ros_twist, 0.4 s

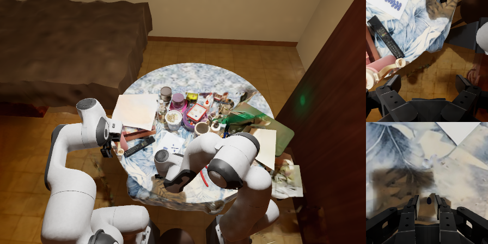R 279 94 35, 1 -1 -100, 28 -96 1, 25. L 324 343 357, -4 0 -100, -100 -1 4, 85. Camera -126 4 1250, 56 -1 -83, -2 -100 0

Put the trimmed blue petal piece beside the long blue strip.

right_twist: {linear: {x: 0.000, y: 0.001, z: -0.002}, angular: {x: 0.00, y: 0.00, z: 0.00}}
right_gripper: {position: 0.025}
left_twist: {linear: {x: 0.000, y: 0.000, z: 0.000}, angular: {x: 0.00, y: 0.00, z: 0.00}}
left_gripper: {position: 0.085}
